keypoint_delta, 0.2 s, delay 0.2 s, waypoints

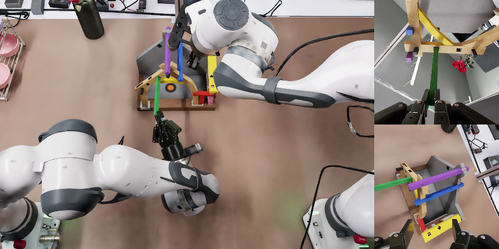R 30 749 626, -18 87 45, 34 -37 86, 61. L -87 939 508, -36 -33 87, -68 73 0, 11. Camera 1147, 1 89 45, 100 -1 0

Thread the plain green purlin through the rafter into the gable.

R501499500501499504498503496 L502501526506492501491508501
